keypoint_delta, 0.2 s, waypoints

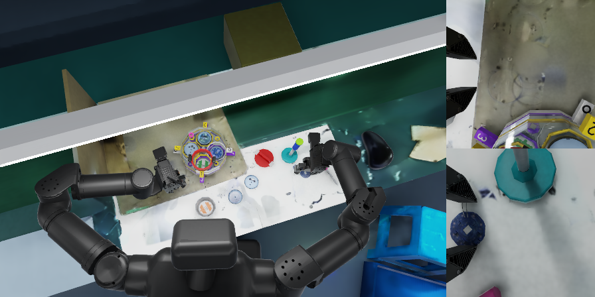R 391 1327 334, -1 100 0, 100 1 -5, 60. L -191 1233 243, 0 100 -1, 91 0 42, 41. Camera 1329, 0 95 32, 100 -1 0

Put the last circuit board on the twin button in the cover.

R501500499517500499484500500 L500500500504500502496500498
